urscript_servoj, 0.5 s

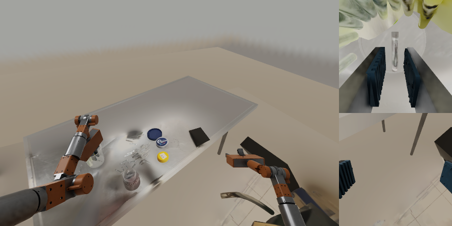R joints 110 -78 -87 -79 15 51 -7, 605 -396 41, 76 -2 -65, -1 -100 2, 88. L joints -131 -96 80 -57 13 96 -72, 597 443 45, 1 3 -100, 98 -22 0, 18. Torso joints 229. Base. Camera 58 2 787, 79 0 -61, 0 -100 0
servoj([1.9261, -1.3557, -1.5132, -1.3804, 0.2579, 0.8955, -0.1182]) # right
rq_move(0) # right
servoj([-2.2918, -1.6686, 1.3915, -0.9895, 0.2231, 1.6799, -1.2492]) # left
rq_move(203) # left
set_torso([0.229])
set_base([0.000, 0.000, 0.0000])

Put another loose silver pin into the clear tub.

servoj([-2.3102, -1.6686, 1.3916, -1.0557, 0.2320, 1.7690, -1.2397]) # left
set_base([0.000, 0.000, 0.0007])
